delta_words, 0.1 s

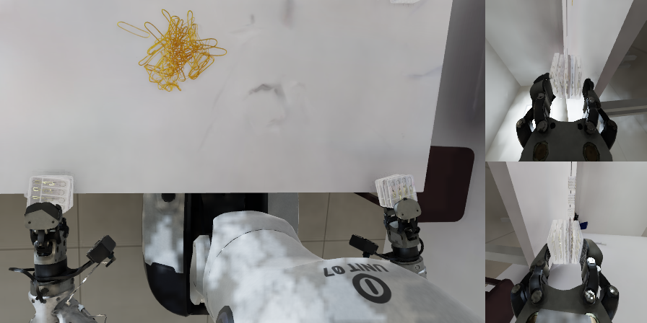R 519 676 -239, -18 16 97, -1 -99 16, 58. L -255 685 -203, 5 12 99, 0 99 -12, 57. Camera 745, 19 96 -18, 98 -20 0

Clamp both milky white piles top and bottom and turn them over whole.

R right 32 up 13 away 8 tipnear 3 cw 6 tipright 1 close 18 L left 6 up 18 away 11 tipnear 4 tipleft 1 close 17
